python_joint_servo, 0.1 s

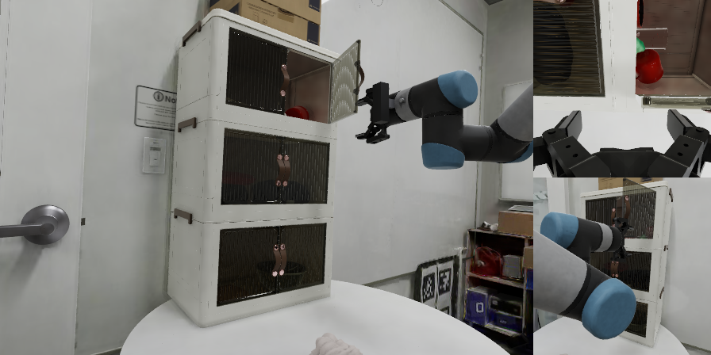R joints -208 -71 106 -211 -71 -92, 719 -144 567, 99 -16 -7, 7 -1 100, 85. Camera 147 562 389, 82 -57 0, -57 -82 5
arm.servo_j([-3.639, -1.232, 1.846, -3.682, -1.233, -1.597])
arm.gripper.move(0.085)

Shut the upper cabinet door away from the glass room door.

arm.servo_j([-3.603, -1.197, 1.794, -3.666, -1.254, -1.596])
